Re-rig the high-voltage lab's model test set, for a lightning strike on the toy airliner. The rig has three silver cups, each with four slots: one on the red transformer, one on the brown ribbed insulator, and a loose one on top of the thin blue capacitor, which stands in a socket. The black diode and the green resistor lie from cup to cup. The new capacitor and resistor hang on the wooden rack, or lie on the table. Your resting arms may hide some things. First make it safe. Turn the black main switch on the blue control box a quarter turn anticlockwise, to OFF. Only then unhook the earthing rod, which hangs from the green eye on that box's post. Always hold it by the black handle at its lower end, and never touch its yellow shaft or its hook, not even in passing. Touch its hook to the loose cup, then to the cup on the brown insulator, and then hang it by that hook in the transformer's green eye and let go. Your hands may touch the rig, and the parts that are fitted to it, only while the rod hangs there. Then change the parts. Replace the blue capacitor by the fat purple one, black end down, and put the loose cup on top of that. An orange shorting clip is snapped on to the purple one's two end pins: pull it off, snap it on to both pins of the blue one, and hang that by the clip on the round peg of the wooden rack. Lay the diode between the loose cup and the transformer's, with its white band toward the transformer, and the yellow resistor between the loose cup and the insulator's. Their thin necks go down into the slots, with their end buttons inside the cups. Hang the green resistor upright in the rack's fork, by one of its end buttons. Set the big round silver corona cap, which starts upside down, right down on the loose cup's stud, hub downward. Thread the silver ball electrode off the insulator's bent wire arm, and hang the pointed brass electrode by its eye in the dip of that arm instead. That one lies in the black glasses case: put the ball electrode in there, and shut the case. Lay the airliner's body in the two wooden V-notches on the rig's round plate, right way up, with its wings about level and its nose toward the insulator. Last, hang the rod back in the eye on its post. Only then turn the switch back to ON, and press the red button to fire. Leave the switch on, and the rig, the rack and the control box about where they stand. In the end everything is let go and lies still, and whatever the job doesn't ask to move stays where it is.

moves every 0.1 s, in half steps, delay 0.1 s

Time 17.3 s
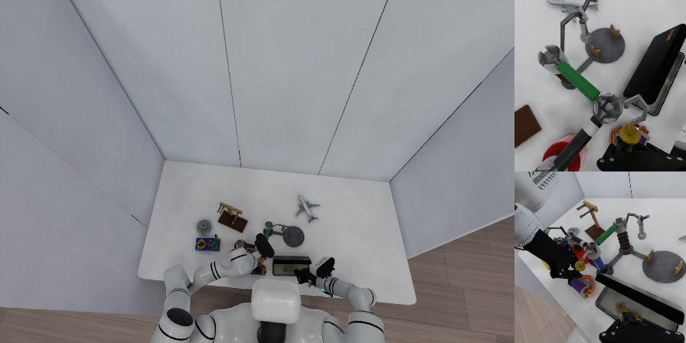C563 R535822296443574535577533555000e585754214 L495826305517598513551502414014e433753276

L497506503
hold
Le494494508
Le494494508
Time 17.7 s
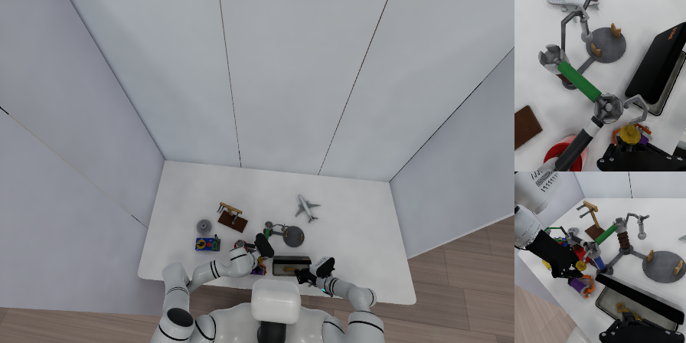C563 R535822296443574535577533555000e585754214 L495827305517598513550503414014e432752277

hold
hold
hold
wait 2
L499500501
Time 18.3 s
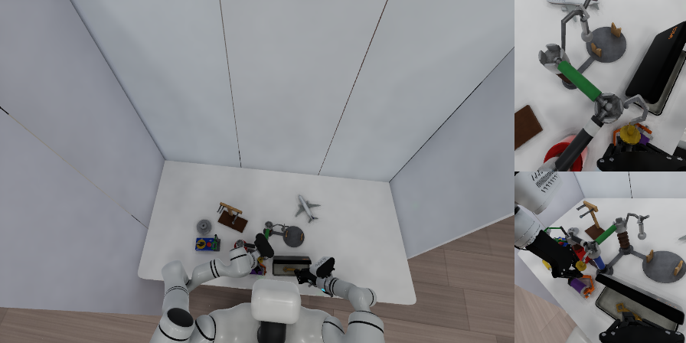C563 R535822296443574535577533555000e585754214 L495827305517598513550503414014e432751278

L497500503
L498500504
L498500504e492486518
L498500504e491484520
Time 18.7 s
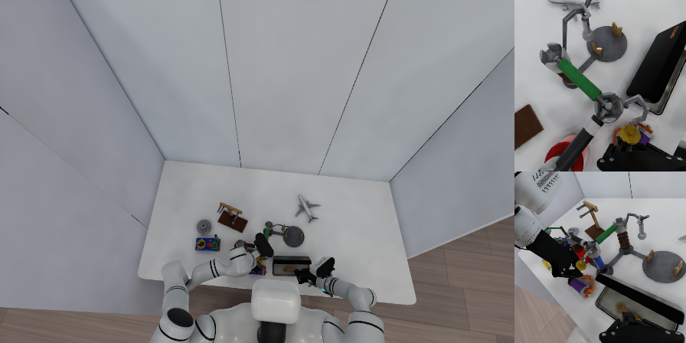C563 R535822296443574535577533555000e585754214 L495827306517598513550503414014e431751279

L496500504
hold
hold
hold
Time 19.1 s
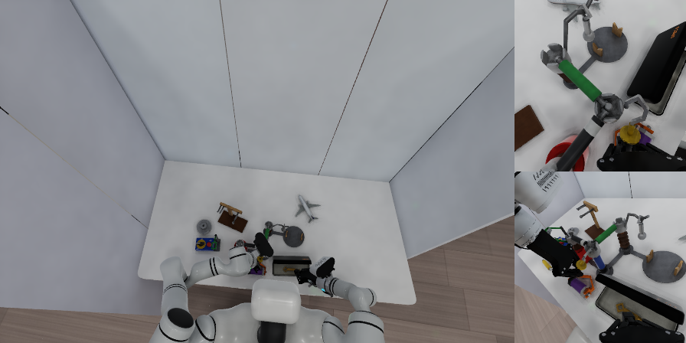C563 R535822296443574535577533555000e585754214 L494827306517598513550503414014e431749281

L503494494
L507488488
L507470490
L504456496
L490430515503510497490
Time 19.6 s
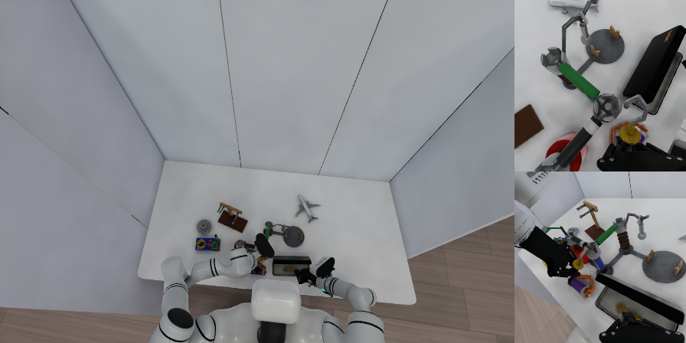C563 R535822296443574535577533555000e585754214 L495824304516598513550503414014e431749281

L478414526506520497490e463454537
L472418546507526496490
L474426560509532495490
L486458570511528495490
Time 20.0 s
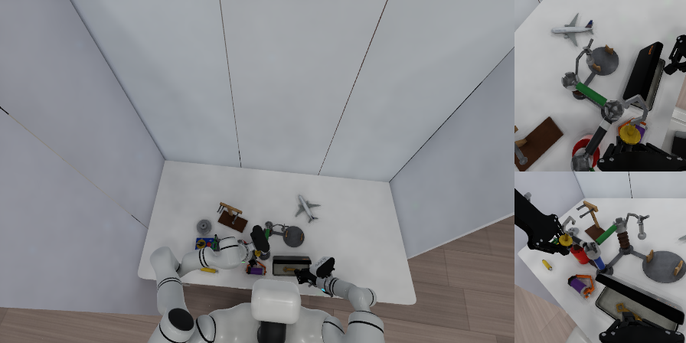C563 R535822296443574535577533555000e585754214 L491807311522597513536505407014e425740288

L498488571511526495490
L501498554506518495490
L505508555506518495490
L511522561510524493490
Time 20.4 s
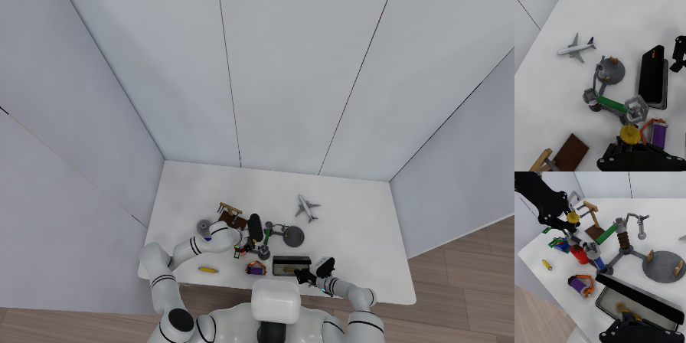C563 R535822296443574535577533555000e585754214 L491804324528595515518511402014e420734290

L508520550509518495490e504508496
L509528541509518495490
L515542546511524495490
L510536534509516495490
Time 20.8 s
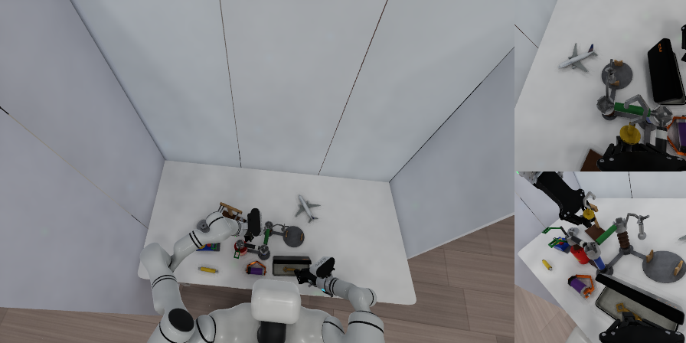C563 R535822296443574535577533555000e585754214 L492809336534592518501519402014e421735290

L512534524506514495490
L512536524509516495490
L511534523507514496490
L511528517504512496490
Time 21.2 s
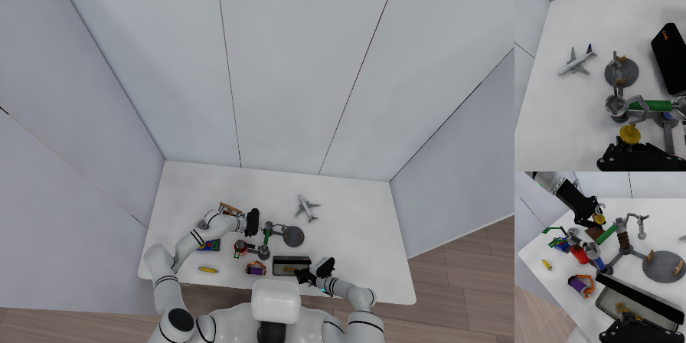C563 R535822296443574535577533555000e585754214 L494817342539590520490525404014e423737290

L508516509503506497490
L508514503501504499490
L507518502
L504518502500502497490
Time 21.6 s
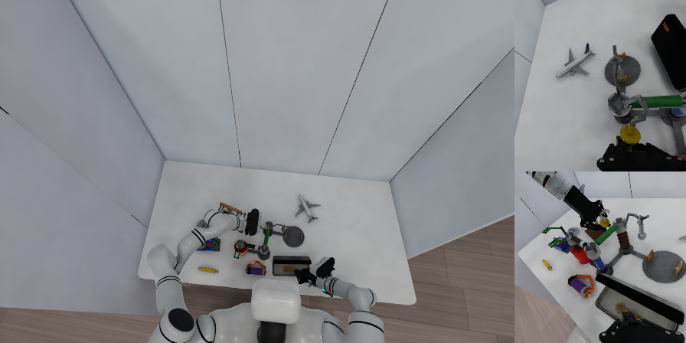C563 R535822296443574535577533555000e585754214 L494821345540589520485527405014e425738289

L507512502
L503512500501502499490
L506512500
L503514500
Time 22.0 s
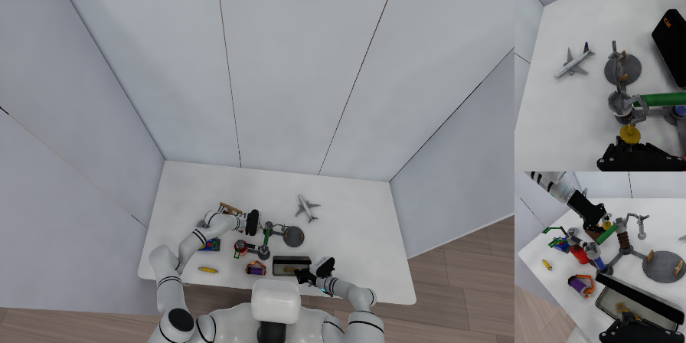C563 R535822296443574535577533555000e585754214 L495823345542589520484529406014e426739289

L503512500
L504506499
L506500497
L504500499
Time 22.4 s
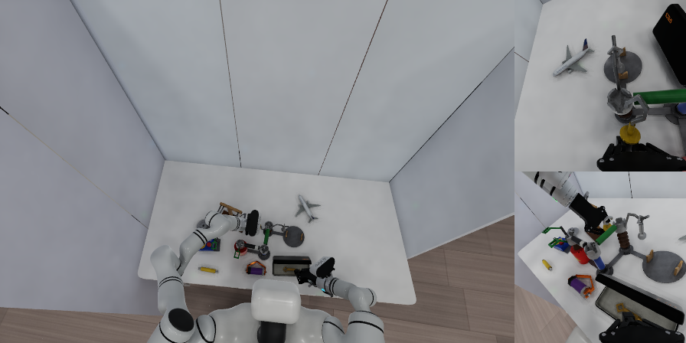C563 R535822296443574535577533555000e585754214 L495825346541589520484529406014e427740289

L504500499
hold
hold
hold
